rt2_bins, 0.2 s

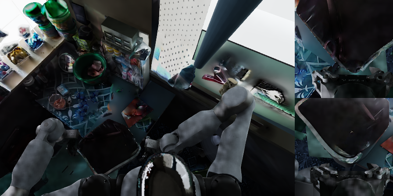R 208 94 96, 8 52 -85, 99 -16 0, 102. L 232 437 126, 0 -11 -99, -100 -2 0, 102. Camera -3 34 1269, 42 1 -91, 0 -100 -1

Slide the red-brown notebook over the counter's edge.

0 128 125 129 128 128 128 0 128 128 135 128 128 128 0
